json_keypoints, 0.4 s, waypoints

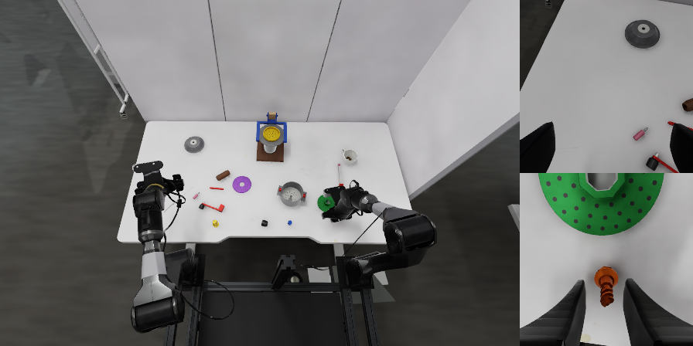R 194 -256 37, -1 0 -100, 22 -97 0, 27. L 237 370 247, 64 18 -74, 26 -97 -1, 84. Camera -151 46 1043, 47 0 -88, 2 -100 1
{"right": {"points": [194.6, -255.8, 156.7, 188.6, -232.7, 36.7, 199.2, -278.9, 36.6]}, "left": {"points": [160.0, 348.3, 336.4, 250.7, 319.4, 246.7, 224.0, 419.9, 247.7]}}

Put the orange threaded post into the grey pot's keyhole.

{"right": {"points": [195.9, -256.5, 149.0, 189.7, -233.1, 29.1, 200.2, -279.4, 28.9]}, "left": {"points": [160.4, 348.3, 336.7, 250.4, 319.0, 246.3, 224.0, 420.0, 247.6]}}
